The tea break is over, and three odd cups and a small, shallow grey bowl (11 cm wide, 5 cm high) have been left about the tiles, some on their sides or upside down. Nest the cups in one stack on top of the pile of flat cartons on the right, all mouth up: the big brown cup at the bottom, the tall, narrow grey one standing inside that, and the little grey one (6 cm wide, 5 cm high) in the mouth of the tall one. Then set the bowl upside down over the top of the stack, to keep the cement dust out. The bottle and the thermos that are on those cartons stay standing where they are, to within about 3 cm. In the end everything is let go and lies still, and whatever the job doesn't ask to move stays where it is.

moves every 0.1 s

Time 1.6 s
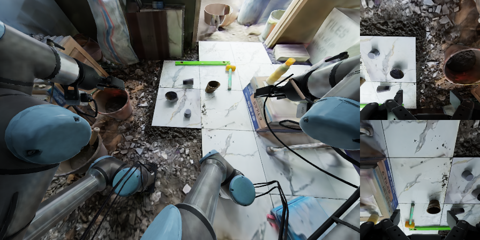C566 R589589317504589546400500508088 L429586328504588547400502505088

R499503504500501500460 L504505501500500500495
R499507509500501500460 L509509502500501500495
R497517521500503501460 L522523505500502500495
R496526532500505502490 L533534508500503500490
R493538549499510504460 L549550511501505500500
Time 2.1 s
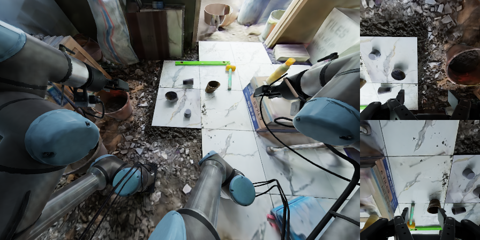C566 R589592321504588546401500510054 L434590330504588547400502506083

R491547562499513506473 L561563514501507500500
R488554574499518508484 L570572516501510500500
R486559581499521509484 L576578517501512500504
R485561585499524510500 L579582517501514500505
R484562587499527511500 L580584517501515500505
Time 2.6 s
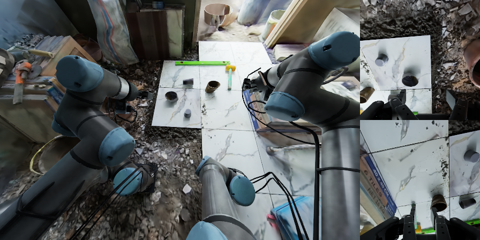C566 R587608343506589544405492529033 L454611334509588547401501517079

R484563588499529512500 L581584517501516500505
R484563588499530512500 L581585517501517500500
R485564588499531512500 L581585517501517501500
R486565587498532513500 L581585517501517501500
R487567586498532513500 L581585516501516501500
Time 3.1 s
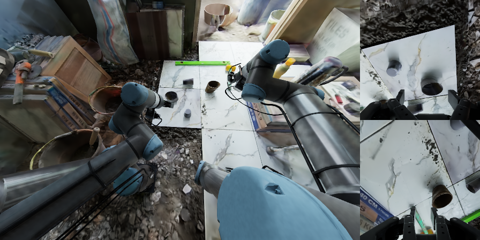C566 R583626369507591541420481557033 L479637340517587546406501533082

R488569584498533513500 L581585516501516500500
R490572579498531512500 L580584516501514500500
R492575574499529512500 L579583516501513500500
R495571560499524509500 L571576514501510500500
R497567549499519507500 L564568513500508500500
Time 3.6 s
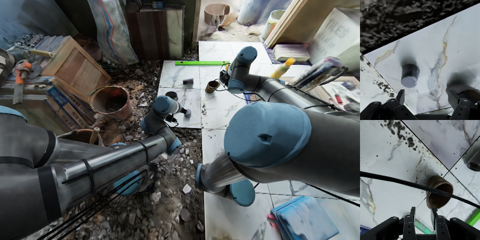C566 R581648392508593537444474578033 L502661345523587544411500546082

R499553534500512505500 L550553510500506500500
R500541524500507503500 L538540508500504500500
R500527515500504502500 L525526505
R500516509 L515515503
R500508505 L509508501
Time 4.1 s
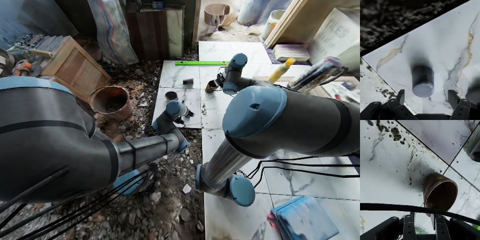C566 R581659399508593536452472583033 L513673347525587543413500550082

R500504503 L505503501
R500502502 L503501500
hold
hold
hold
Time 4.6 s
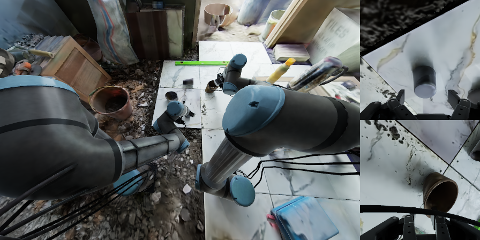C566 R581660399508593536452472583033 L514673347525587543413500550082

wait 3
R500501502500496499500
R500503505500493499500
R501508507500491499500
R501512509500491500500
R502514509500493500500
R502515509500495500500
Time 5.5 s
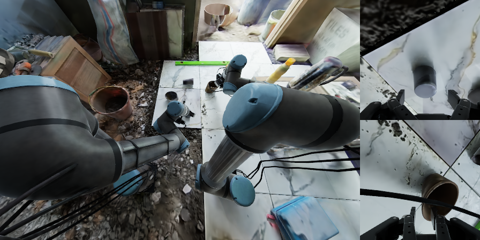C566 R581662401506593537446472579033 L514673347525587543413500550082

R502516508
R502516507
R502517507
R502517507
R502518507
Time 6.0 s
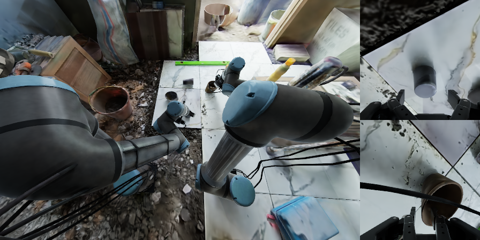C566 R581667404505593537444472578033 L514673347525587543413500550082

R502518507
R501514505500500500468
R501509503500500500468
R501505502500500500468
R500502501
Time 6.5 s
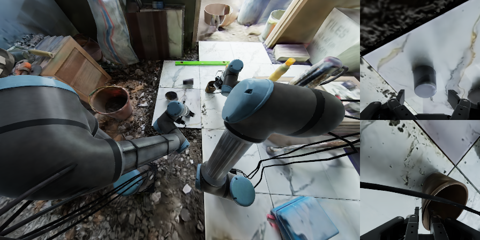C566 R581671405505593537444472578019 L514673347525587543413500550082

R500501500500500500482
R500501500500500500492
R500495500500500500492
R500489500500500500492
R501474499500503500492
R503459497500506500492
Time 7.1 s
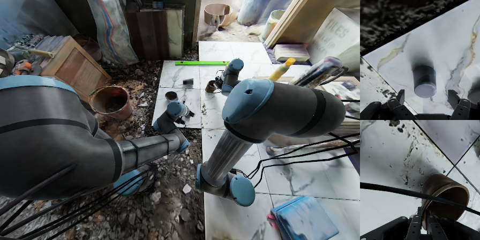C566 R581669405505593537444472578009 L514673347525587543413500550082

R514442488500514500492
R525432479500522500492
R539426467500530500492
R551425458501536500492
R560427449501540500492
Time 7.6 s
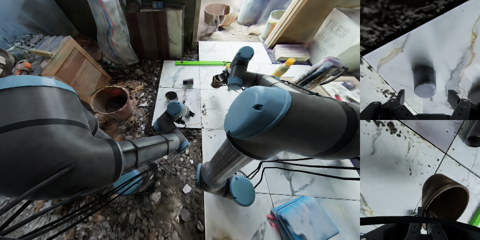C566 R589650399513593534464472589009 L514673347525587543413500550082

R565431444501542499492
R569437439500543499492
R572440436500544499492
R574444434500544500492
R576447432500545500492
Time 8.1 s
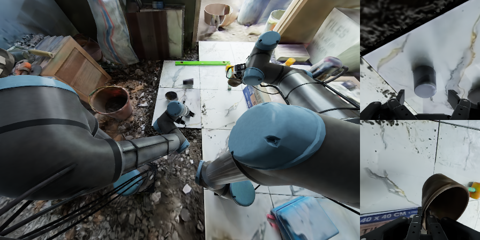C566 R610631381527593525506472596009 L514673347525587543413500550082

R577450432501545500492
R578452431501546500492
R579457430500547499492
R580460429500548499492
R581466428500549499492
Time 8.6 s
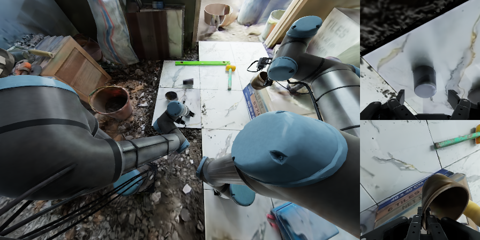C566 R631619362535593512546472584009 L514673347525587543413500550082

R581471427500550499492
R576483431500548500492
R570493436501547500492
R555508449501540500492
R542521461500534500492
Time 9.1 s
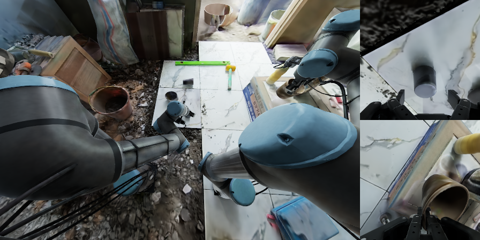C566 R655614341537593492582471549009 L514673347525587543413500550082

R527525474500524500492
R516526484500516500492
R508521490500509500492
R504514495500505500492
R502508497
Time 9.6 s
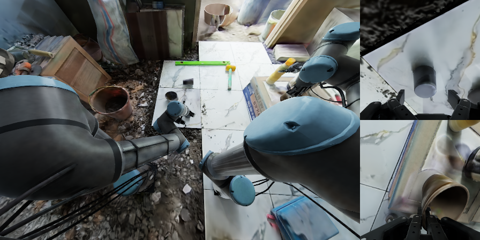C566 R660620336535593486589471534009 L514673347525587543413500550082

R501504498
R501502498
R501502498
R500501499
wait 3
R500505500499498500492
R500510500499496500492
R500518500499494500492
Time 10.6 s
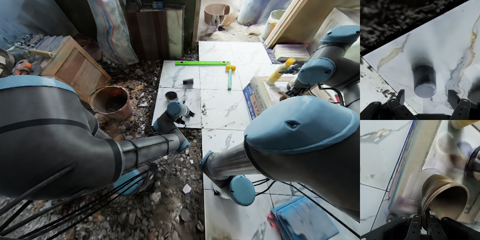C566 R660622335535593486589472535009 L514673347525587543413500550082

R500523500499494501492
R500524500499495501492
R500523501499497501492
R500519501
R500515501
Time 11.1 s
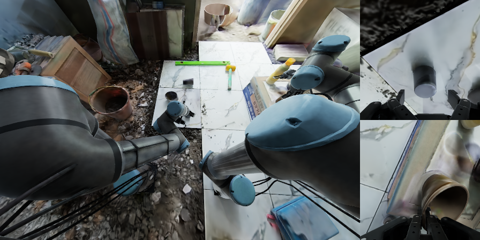C566 R660628335535593486588473539009 L514673347525587543413500550082

R500510501
R500506500
R499503500500499500516
R499501501500499500516
R499499501500499500516
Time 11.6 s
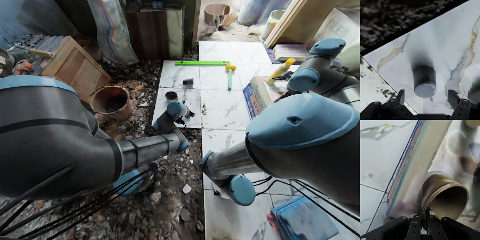C566 R660631335535593486588473539013 L514673347525587543413500550082

R499498501500500500516
R497492502500500500507
R495486503
R489473506502498500500
R483461508503495501500
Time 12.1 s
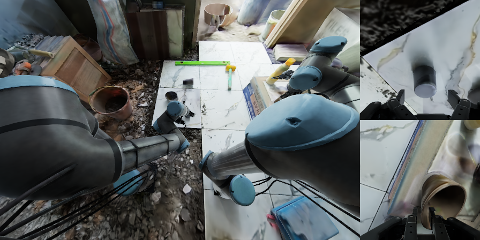C566 R659628336534593486588473539025 L514673347525587543413500550082

R471460518508487503500
R460462528512479505500
R443475543518469508509
R430487556522461511509
R420503566525456512509
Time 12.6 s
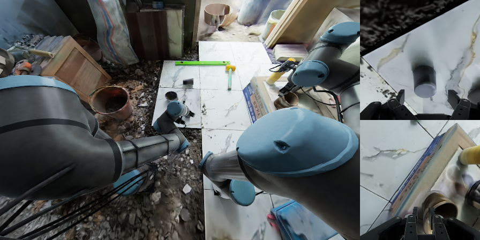C566 R648620344531595503581472552025 L514673347525587543413500550082

R414513572527453513509
R412521574527453513500
R410527575527453513500
R411531574527454513500
R411535573526454513500
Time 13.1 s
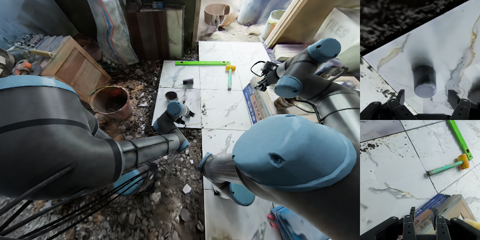C566 R620627368504591542550462578034 L514673347525587543413500550082

R411538572526455513500
R412540571525456512500
R412542570525457512500
R412544569525457512500
R413545568524458512500
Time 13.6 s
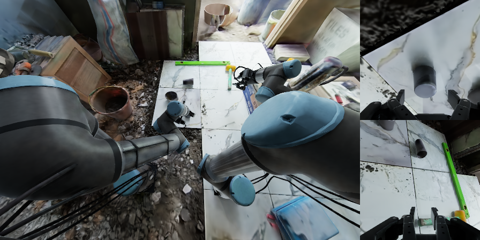C566 R595639390469576558518445582034 L514673347525587543413500550082

R413546568524458512500
R413546567524459512500
R413547566524460512500
R414548564523461512500
R414548562522462511500
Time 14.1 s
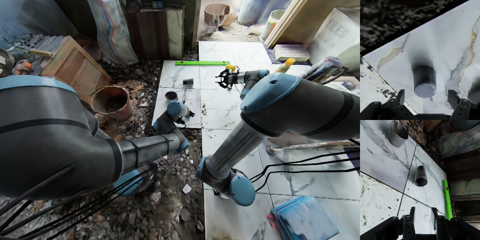C566 R569654411437556553493427568034 L514673347525587543413500550082

R421544554519467510500
R428540546516472508500
R443531534512481506500
R456523525508488504500
R471514516504493502500
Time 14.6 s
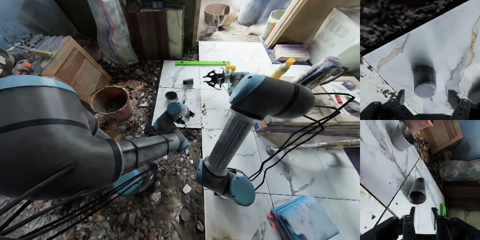C566 R550665424420543542483417553034 L514673347525587543413500550082

R483508509502497501500
R490503505
R495501503
R497500502
R499499501
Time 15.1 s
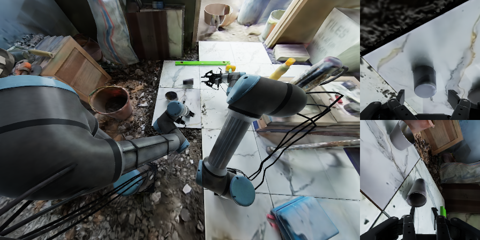C566 R547666426419543541482416552034 L514673347525587543413500550082

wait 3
R497499502
R494498505499499500500
R490498507
R488499509498498500500
R486501509
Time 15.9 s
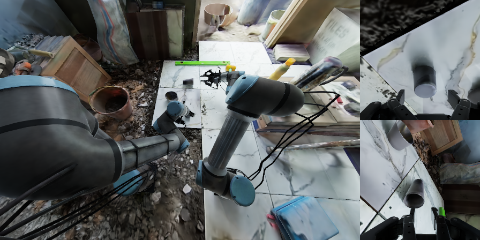C566 R544666427419542540482417552034 L514673347525587543413500550082

R485503509498499500500
R484505508
R484507508
R484508507
R484509507
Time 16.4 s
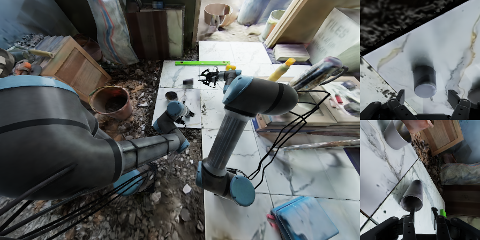C566 R540667430419543539482417553034 L514673347525587543413500550082

R483509508
R482510508
R481511509
R479512510
R478513510
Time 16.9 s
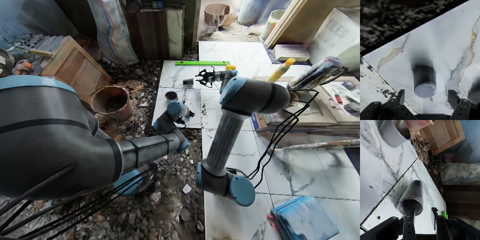C566 R534670433419543539482417553034 L514673347525587543413500550082

R477513510
R477513510
R477513511
R479512509
R482511508
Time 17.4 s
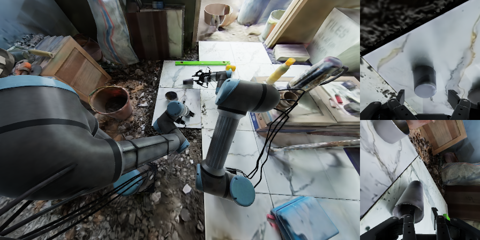C566 R527673436419543539482417553034 L514673347525587543413500550082

R488508505499500500467
R493505503499500500467
R497503502499500500467
hold
R500501500500500500481
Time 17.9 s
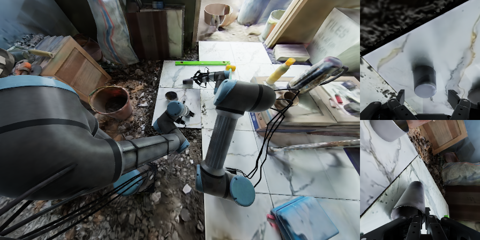C566 R525675437418543539482418554008 L514673347525587543413500550082

R500501500500500500493
R500494500500500500493
R500488500500500500493
R503473498501498498493
R506458496503497496493
R520444487507493491493
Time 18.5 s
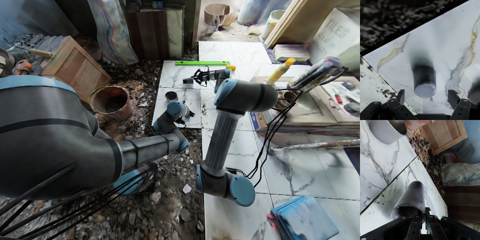C566 R525672437418544538481418554008 L514673347525587543413500550082

R533435477510490487493
R550432466512487484493
R562430456514485481493
R572432449515484480493
R578434444515484479493
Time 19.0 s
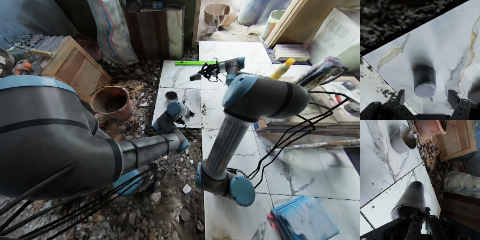C566 R540651427422553533460417539008 L514673347525587543413500550082

R582437441515483479493
R584439439515483479493
R585442438515483479493
R586444438515483479493
R587446437515483479493
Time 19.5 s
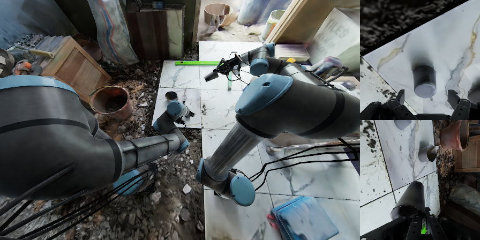C566 R565633410430565530437424518008 L514673347525587543413500550082

R588448437515483479493
R589449437515483479493
R590450437515483479493
R591452437515483479493
R591453437515483479493
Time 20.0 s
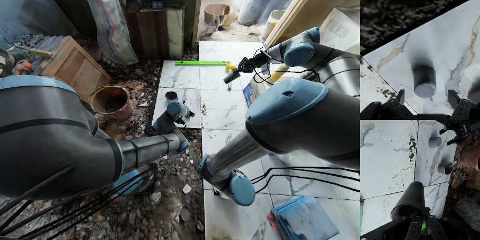C566 R592618391440575529421439495008 L514673347525587543413500550082

R592455436516483478493
R592456436516483478493
R592458436516483478493
R593460436516483478493
R593463435516483477493
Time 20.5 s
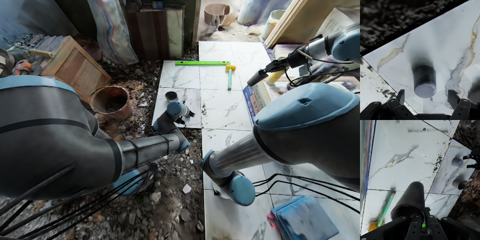C566 R619606372453582532413461472008 L514673347525587543413500550082

R594465435516482477493
R595468434517482476493
R595472434517481475493
R591480437517481475493
R586487441517481476493
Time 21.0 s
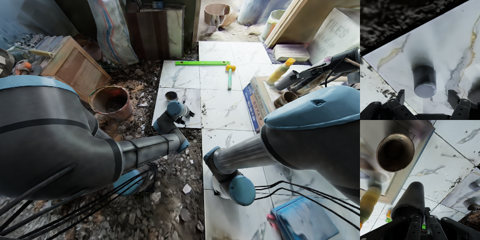C566 R645598354465586538413486452008 L514673347525587543413500550082

R570500451515483478493
R556512461513485481493
R537519473510490486493
R522522484507493490493
R512517491504496494493
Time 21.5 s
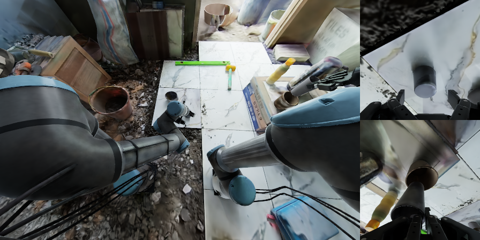C566 R663601342476586546421511439008 L514673347525587543413500550082

R505511495502498497493
R502506497
R501502498
hold
hold
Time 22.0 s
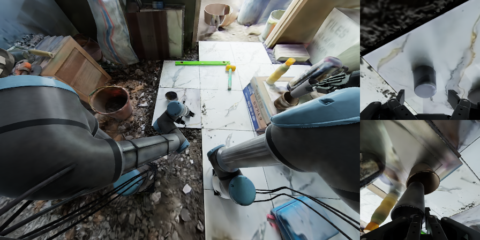C566 R664603341477586546422513438008 L514673347525587543413500550082

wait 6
R499506500499501498493 L501504502
R497511500498501497493 L502508504
R496526500498502496493 L503511506
R495540500497502496493 L503513507
R496550500498502497493 L503514507
R497555500 L503513507
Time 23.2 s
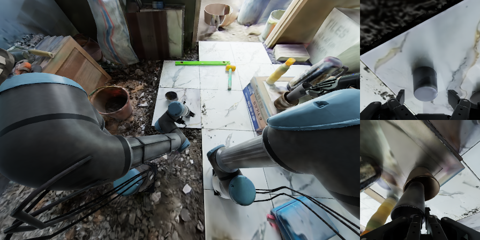C566 R663609340481587545422515439008 L515676348525587543413500550082

R498552500 L504513507
R499547500 L504513507
R499539500 L504512507
R499533500 L503511506
R499525500 L502508505500501500460
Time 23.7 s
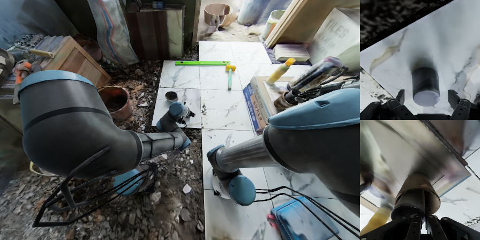C566 R663624340483588545422515440008 L516681350525587543413500550082

R500520500 L501504503500501500460
R500515500 L501502502500501500460
R500512501
R500509501 L500500501500500500460
R500506501 L500500500500500500460
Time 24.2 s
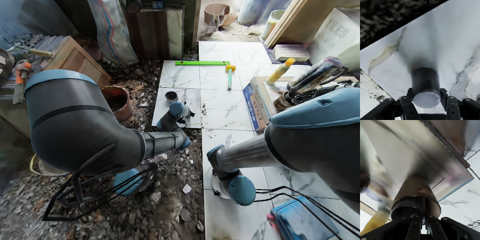C566 R663628340483588545422515440008 L516681350525587543414500551054

R500504500499500500514 L500494500500500500460
R500502500499500500510 L500488500500500500460
R500501499499500500510 L501473499498497498490
R500500499500500500510 L503457499495495496490
R501495497 L514446498486488491490
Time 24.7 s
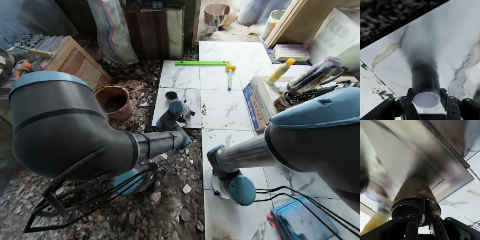C566 R663628340483588545422515440018 L516676350525587541413502549054

R502490495 L525439496478481486490
R505476488500500501500 L539439495470475481490
R508464482499501502500 L550441493465471478490
R503457481495507512500 L559446492461468476490
R498455482491513521500 L565450491460467475490
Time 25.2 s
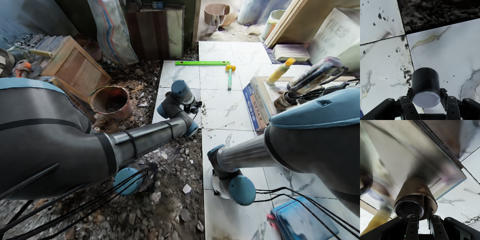C566 R664621337480588544420512441018 L528660349535591521407530521054

R490456485486520531500 L570454491459466475490
R484458488483524538500 L573459491458466475490
R479463491481527543540 L577461491458466475490
R475466492480529545540 L580463491457466475490
R472474493479529546540 L583464491457467475490
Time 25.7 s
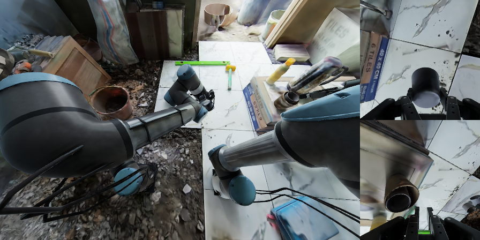C566 R659610333457582538412470463025 L551647346555584498420552471054

R471480494479530547540 L586464491458467474490
R469489495479530547540 L590464491458467474490
R469495496479530547540 L593464490458467474490
R468504496479530547530 L597463489458468475490
R467511496479529547530 L600462489459468475490
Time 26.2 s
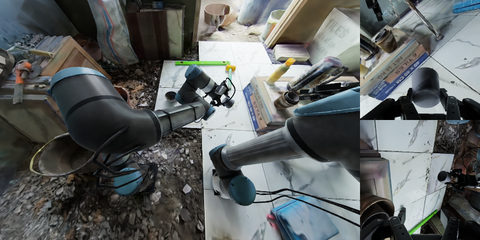C566 R649606332433562540432427499076 L578637344577563490452546425054

R465518496479529547519 L599461489462471477490
R464522496480528546500 L599460488464473478490
R465522496482525541500 L588462489470478482490
R466520496484523536500 L578465490476482485490
R472514496488518528500 L560472492483487489490
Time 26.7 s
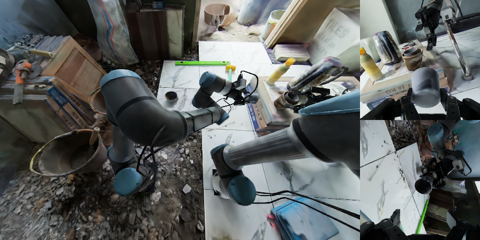C566 R639613331423538551474408529088 L606625341590543494483523404054

R476508496491513521500 L545478494488491493490
R484504497494508514500 L529486496493494495490
R490502498496505508500 L517492497496497498490
R495500499498503504500 L510496498498498499490
R497500499 L505498498
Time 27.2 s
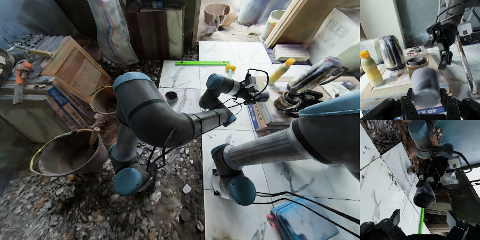C566 R634614330422530556490407536088 L614621340593538497490516402054

L503499498
L502499498
L501499498
hold
hold
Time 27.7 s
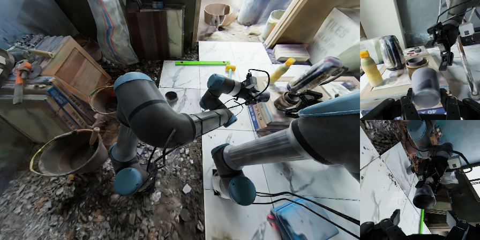C566 R634614330423530556491407537088 L615621339593538497491515402054

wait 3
R495501504
R489502508
R474506518
R461509526500499501500
R456511529
R456512529
